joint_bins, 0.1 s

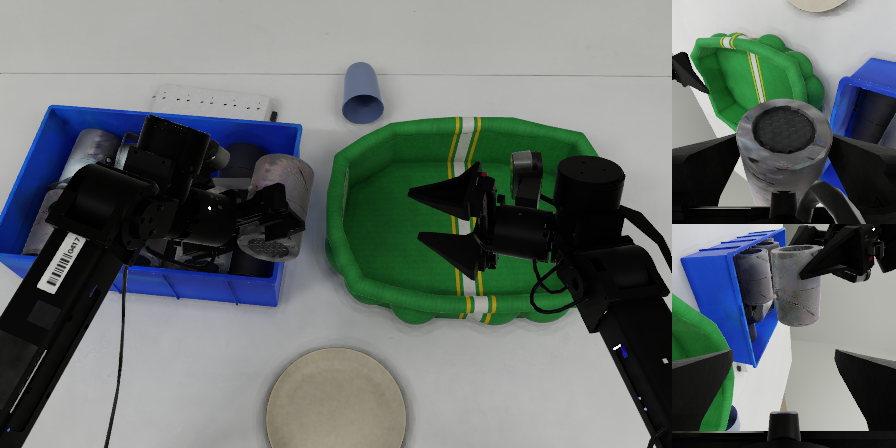R joints 8 81 72 -19 -58 65, 338 -98 240, 32 92 -23, 8 22 97, 88. L joints -20 95 102 -66 28 -30, 330 79 217, 27 -61 -75, 11 79 -61, 76. Camera -33 -5 862, 50 1 -86, 1 -100 -1

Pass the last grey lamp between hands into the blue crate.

126 124 124 126 126 125 255 134 126 128 124 125 137 102
